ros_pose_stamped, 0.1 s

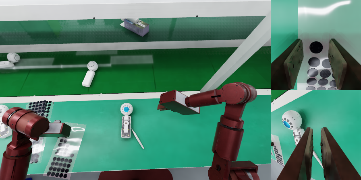R 449 -113 130, 19 53 -82, -13 -82 -56, 7. L 350 363 19, 0 1 -100, 0 -100 -1, 28. Base. Head 0 60. Camera 227 5 675, 50 0 -87, 0 -100 0
right_pose: {position: {x: 0.4489, y: -0.1130, z: 0.1304}, orientation: {x: -0.951, y: 0.088, z: -0.074, w: 0.288}}
right_gripper: {position: 0.0073}
left_pose: {position: {x: 0.3500, y: 0.3626, z: 0.0191}, orientation: {x: -1.000, y: -0.001, z: -0.001, w: 0.003}}
left_gripper: {position: 0.0277}
base: {forward: 0.0000, left: 0.0000, turn_left: 0.000}
head: {pan: 0.000, tilt: 1.044}

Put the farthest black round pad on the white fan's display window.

right_pose: {position: {x: 0.4491, y: -0.1132, z: 0.1305}, orientation: {x: -0.951, y: 0.089, z: -0.074, w: 0.288}}
right_gripper: {position: 0.0069}
left_pose: {position: {x: 0.3500, y: 0.3625, z: 0.0168}, orientation: {x: -1.000, y: 0.000, z: 0.000, w: 0.002}}
left_gripper: {position: 0.0274}
head: {pan: 0.000, tilt: 1.042}
